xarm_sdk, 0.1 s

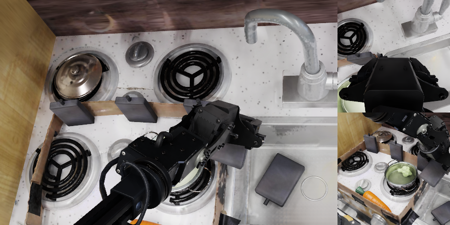R 273 -89 107, 52 -14 -84, -32 -95 -4, 48. Camera 9 -191 705, 41 28 -87, 9 -96 -26
arm.set_servo_cartesian([272.6, -89.0, 106.9, -177.3, -32.7, -20.2])
arm.set_gripper_position(767)

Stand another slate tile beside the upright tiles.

arm.set_servo_cartesian([279.3, -64.2, 116.5, -175.2, -38.4, -18.8])
arm.set_gripper_position(653)
